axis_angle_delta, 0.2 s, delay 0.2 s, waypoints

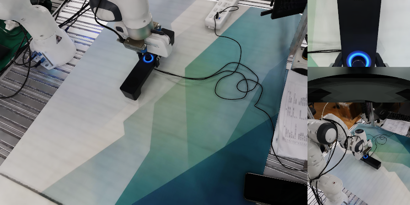R 437 51 55, 0 -1 -100, -100 4 0, 59. Camera 850 -445 779, -37 40 -84, 88 45 -17

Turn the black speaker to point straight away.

position: -0.2 -0.2 1.9; rotation: 0.01 0.01 1.00 28.4; gripper: 1.8
